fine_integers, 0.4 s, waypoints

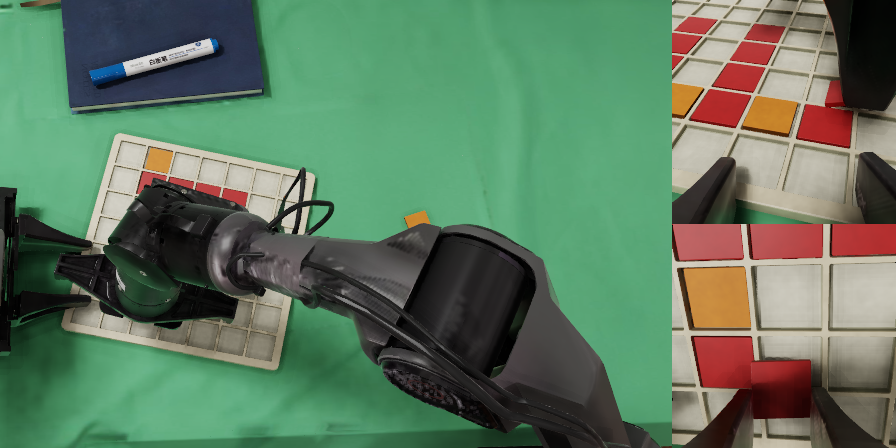R 191 80 24, -3 14 -99, -24 -96 -13, 24. L 229 147 16, 3 -94 -34, -100 -4 2, 50. Camera 2 -6 865, 31 -12 -94, -4 -99 11
19114,7971,2446,-29854,3607,626,2424,22869,14742,1581,15046,-14254,10342,5003

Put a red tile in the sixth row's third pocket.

20117,6929,2241,-29972,3608,533,1708,22867,16009,-1114,15851,-14985,9627,5038
